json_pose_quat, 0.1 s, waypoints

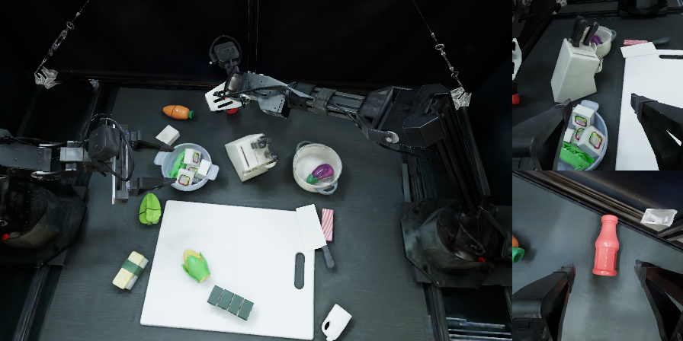R 349 51 54, 51 27 -82, 46 -89 -1, 60. L 87 148 175, 20 -92 -33, -98 -19 -8, 60. Camera -218 -26 787, 44 0 -90, 4 -100 2
{"right": {"position": [0.349, 0.051, 0.054], "rotation": [0.074, -0.928, -0.222, -0.290], "gripper": 0.060}, "left": {"position": [0.087, 0.148, 0.175], "rotation": [0.343, 0.614, -0.538, 0.465], "gripper": 0.060}}

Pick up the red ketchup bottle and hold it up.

{"right": {"position": [0.356, 0.053, 0.029], "rotation": [0.068, -0.930, -0.227, -0.281]}, "left": {"position": [0.087, 0.147, 0.176], "rotation": [0.343, 0.613, -0.538, 0.465]}}
